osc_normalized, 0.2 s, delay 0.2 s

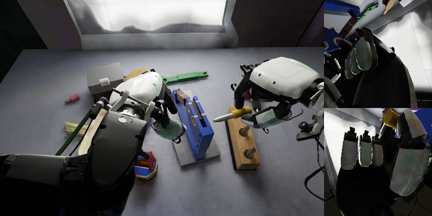R 403 -137 131, -11 80 -60, -95 -26 -18, 15, tips 47 92 67, 47 51 70, 23 73 8, 36 71 -7, 49 71 -22. L 382 11 147, 19 -80 -57, 97 23 1, 28, tips 28 -100 76, 28 -44 79, 18 -73 13, 35 -70 1, 50 -70 -13. Camera 166 30 500, 57 2 -82, -2 -100 -4

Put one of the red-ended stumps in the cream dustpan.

[0.016, 0.014, -0.001, 0.004, 0.004, -0.003, 1.00, 0.000, 0.000, 0.000, 0.000, 0.000, 0.000, 0.000, 0.000, 0.000, 0.000, 0.000, 0.000, 0.000, 0.000, 0.000, -0.008, -0.011, 0.002, -0.004, -0.001, 0.017, 0.46, 0.000, 0.000, 0.000, 0.000, 0.000, 0.000, 0.000, 0.000, 0.000, 0.000, 0.000, 0.000, 0.000, 0.000, 0.000]
